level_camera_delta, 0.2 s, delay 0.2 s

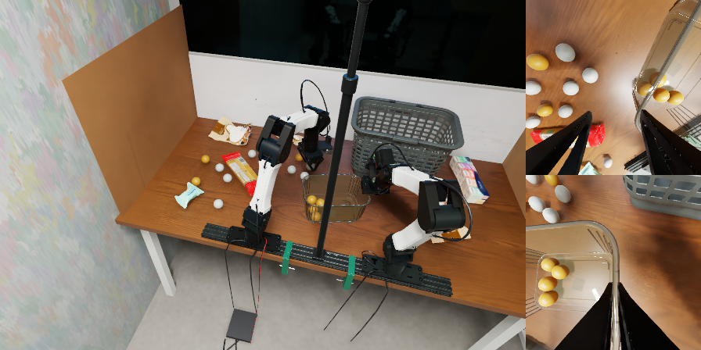R 413 900 898, -13 85 52, 99 13 3, 7. L 201 868 1014, 6 100 5, 34 2 -94, 60. Camera 1022, 0 68 74, 100 0 0

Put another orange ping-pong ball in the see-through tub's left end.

R500503498498500500493 L485509558515475474501
